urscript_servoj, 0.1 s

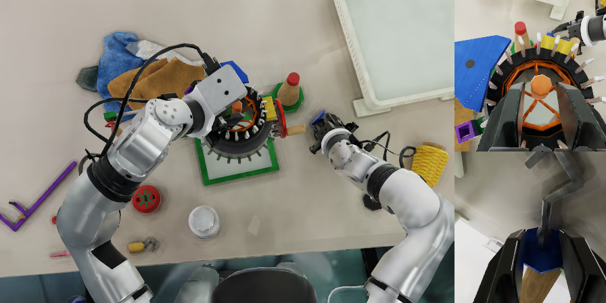R joints -95 -56 125 9 -94 -8 15, 392 -169 20, 70 9 -71, -58 65 -49, 27. L joints -101 50 -50 11 -67 71 -31, 351 17 225, 35 -63 -69, -88 -48 -1, 26. Camera 90 39 927, 26 -1 -96, -4 -100 0
servoj([-1.6585, -0.9698, 2.1829, 0.1566, -1.6464, -0.1367, 0.2566]) # right
rq_move(170) # right
servoj([-1.7602, 0.8797, -0.8685, 0.1901, -1.1730, 1.2463, -0.5445]) # left
rq_move(173) # left

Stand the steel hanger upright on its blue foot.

servoj([-1.6585, -0.9698, 2.1837, 0.1578, -1.6464, -0.1354, 0.2531]) # right
rq_move(255) # right
rq_move(170) # left
